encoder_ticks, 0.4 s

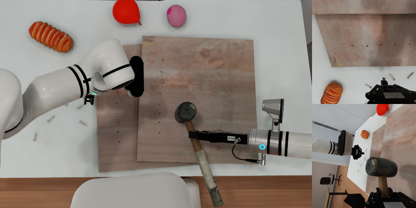R joints 8 79 45 64 -33 61 -56, 231 -139 121, 15 88 -44, 17 -46 -87, 24. L joints -76 -110 152 47 -64 -80 25, 369 164 59, 12 36 -92, -99 2 -12, 1. Camera 144 -11 881, 22 -3 -98, -2 -100 3
2138,2952,2562,2777,1674,2741,1413,24,1189,796,3778,2581,1315,1139,2334,1

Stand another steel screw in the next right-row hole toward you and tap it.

2138,2952,2562,2777,1674,2741,1413,0,1160,799,3708,2737,1342,1147,1970,0
